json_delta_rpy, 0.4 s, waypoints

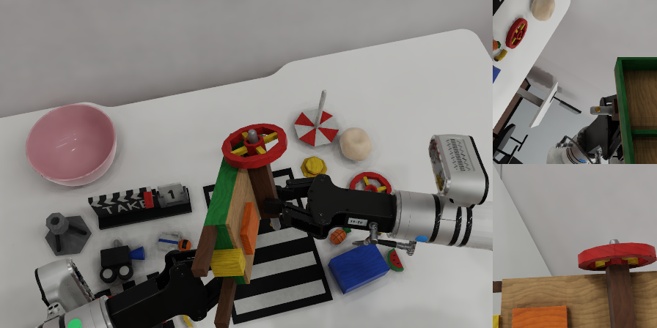R 337 -26 248, 38 93 -2, 84 -35 -42, 18. L 269 43 259, 20 -98 2, 48 11 87, 15. Camera 111 68 804, 45 -11 -89, -25 -97 0

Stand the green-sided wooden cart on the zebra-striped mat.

{"right": {"position": {"x": 0.6, "y": 0.6, "z": 0.2}, "rotation": {"roll": 0.2, "pitch": -0.1, "yaw": -0.1}, "grip": 0.00}, "left": {"position": {"x": 0.1, "y": 0.7, "z": -0.3}, "rotation": {"roll": -0.2, "pitch": -0.4, "yaw": 0.2}, "grip": 0.00}}
